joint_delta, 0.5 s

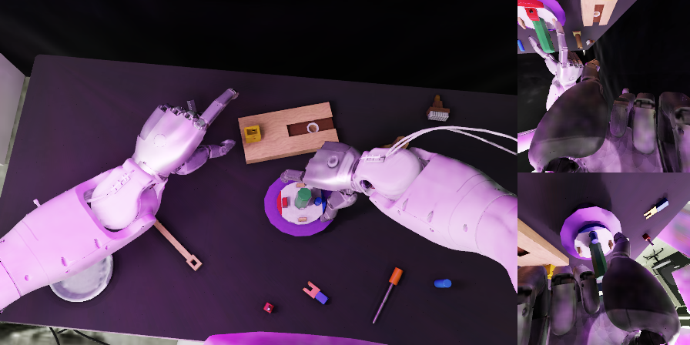R joints 117 -13 -66 86 -68 -24 19, 432 -33 89, -13 11 -99, -65 -76 0, 92, tips -62 -44 199, -61 -155 198, -24 -78 97, -4 -79 90, 16 -86 80. L joints 76 -62 -9 101 -113 -43 -15, 518 138 226, 61 -54 -58, 69 -1 73, 79, tips -55 57 197, -55 150 197, -24 82 99, -5 83 92, 16 87 82. Camera 238 50 953, 26 3 -97, 11 -99 0

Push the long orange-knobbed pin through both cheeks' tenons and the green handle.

R530491504518507515509503t500500500i500501500 L500500500500500500500502t500500500i500499500m500500500
